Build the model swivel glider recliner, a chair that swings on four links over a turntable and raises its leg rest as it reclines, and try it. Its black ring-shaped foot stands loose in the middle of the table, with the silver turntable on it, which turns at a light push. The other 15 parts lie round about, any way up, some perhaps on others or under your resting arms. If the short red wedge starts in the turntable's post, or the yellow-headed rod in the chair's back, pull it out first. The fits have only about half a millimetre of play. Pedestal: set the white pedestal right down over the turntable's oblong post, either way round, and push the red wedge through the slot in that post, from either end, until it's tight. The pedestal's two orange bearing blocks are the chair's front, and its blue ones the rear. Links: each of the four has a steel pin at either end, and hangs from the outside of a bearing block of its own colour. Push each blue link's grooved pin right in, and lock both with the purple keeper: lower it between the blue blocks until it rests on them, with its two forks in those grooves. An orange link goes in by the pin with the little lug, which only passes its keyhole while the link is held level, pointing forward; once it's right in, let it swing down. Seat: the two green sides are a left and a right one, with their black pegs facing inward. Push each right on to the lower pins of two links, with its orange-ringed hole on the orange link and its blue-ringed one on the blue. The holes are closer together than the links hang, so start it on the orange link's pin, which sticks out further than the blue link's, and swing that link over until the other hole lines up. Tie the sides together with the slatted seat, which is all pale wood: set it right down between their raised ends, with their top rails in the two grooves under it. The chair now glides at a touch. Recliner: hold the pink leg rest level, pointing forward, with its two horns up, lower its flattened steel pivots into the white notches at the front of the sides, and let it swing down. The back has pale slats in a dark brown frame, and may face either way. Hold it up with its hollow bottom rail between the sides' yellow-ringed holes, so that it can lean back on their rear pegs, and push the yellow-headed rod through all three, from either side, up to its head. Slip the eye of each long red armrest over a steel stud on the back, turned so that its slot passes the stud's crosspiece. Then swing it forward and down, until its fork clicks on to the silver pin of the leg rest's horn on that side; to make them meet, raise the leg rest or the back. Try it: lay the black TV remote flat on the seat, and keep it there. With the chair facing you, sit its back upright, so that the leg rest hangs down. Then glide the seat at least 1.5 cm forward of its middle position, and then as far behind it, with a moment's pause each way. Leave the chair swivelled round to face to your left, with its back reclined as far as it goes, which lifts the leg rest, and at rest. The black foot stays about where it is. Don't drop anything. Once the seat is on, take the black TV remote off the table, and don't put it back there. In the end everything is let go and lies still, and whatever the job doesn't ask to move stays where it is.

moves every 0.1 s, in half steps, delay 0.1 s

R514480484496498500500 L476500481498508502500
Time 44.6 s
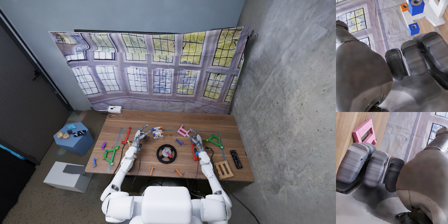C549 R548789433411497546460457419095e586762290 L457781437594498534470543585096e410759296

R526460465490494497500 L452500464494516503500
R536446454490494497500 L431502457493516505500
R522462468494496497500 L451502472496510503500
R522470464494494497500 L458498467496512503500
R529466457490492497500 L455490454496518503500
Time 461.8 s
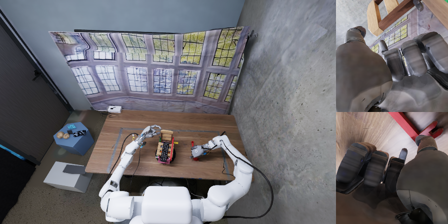C549 R561813386500597526600500499025e610714323 L483753416599499487513514598035e408757301

L527502497
L523500497
L516500498
L514500498
L514498498
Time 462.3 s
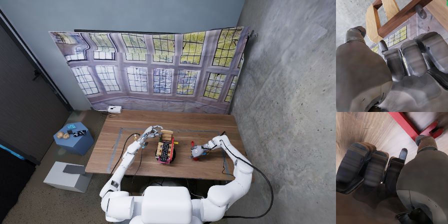C549 R561813386500597526600500499025e610714323 L487754416599500487513514598035e409757301

L518498498
L516498498
L510500499
L504500498
L502500500500500500463
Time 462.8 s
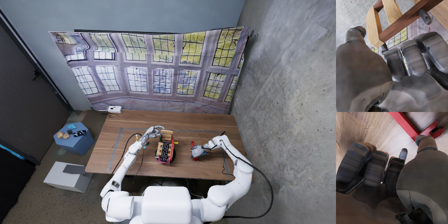C549 R561813387500597526600500499025e610714323 L490753415599500487513514598035e410758302

L502500500500500500463
L502500500500500500490
L500500500500500500490
L500500500500500500490
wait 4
L500500504496498502490
L499502510490496503490
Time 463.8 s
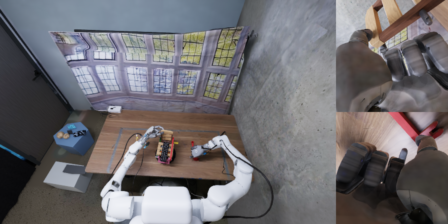C549 R561813387500597526600500499025e610714323 L490753416599500487513515598012e409757302

L498504518481496504490
L495506526477494503490
L494508532473494503490
L494512536469494504490
L494514537467494504490
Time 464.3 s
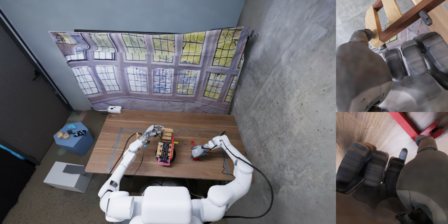C549 R561813387500597526600500499025e610714323 L490755422600500491508533594012e407756302

L492516535467494504490
L490518533469494504490
L490516529473494503490
L491514523480496502490
L492512517484496502490
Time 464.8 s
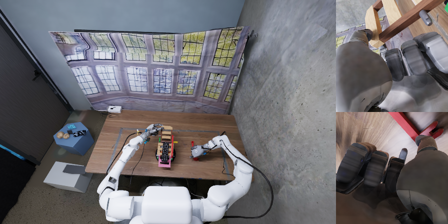C549 R561813387500597526600500499025e610714323 L489759429600500496503556583012e405753306

L492512515486496502490
L492510513488496503490
L494510513488498501490
L495508509492498501490
L495508509492498501490
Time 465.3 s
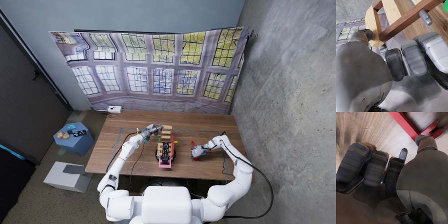C549 R561813387500597526600500499025e610714323 L488761432600501498501565576012e405751309

L493510511490498501490
L495510509492498499490
L495506505496498500531
L496504503498498500531
L496502502498498500523
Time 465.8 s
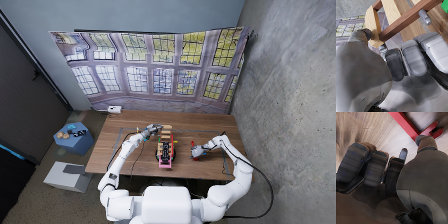C549 R561813387500597526600500499025e610714323 L488763434600501499500569572025e405750311

hold
hold
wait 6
R501506508514500500500
R502510516526498499500
R503516512530498502500
